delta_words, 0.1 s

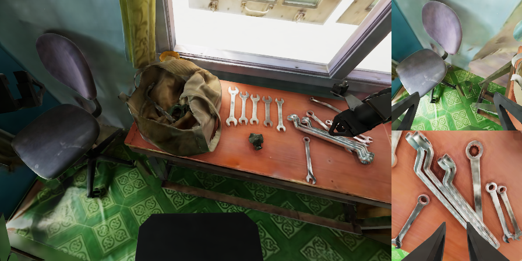R 423 443 259, -5 99 10, 91 0 41, 28. L -392 291 265, -17 65 74, 97 0 23, 99. Base. Camera 501, 1 87 50, 100 -1 0

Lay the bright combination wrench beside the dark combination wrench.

R right 29 down 1 away 3 tipnear 2 ccw 10 tipright 1 close 1 L right 0 tipaway 0 close 1 B500500500
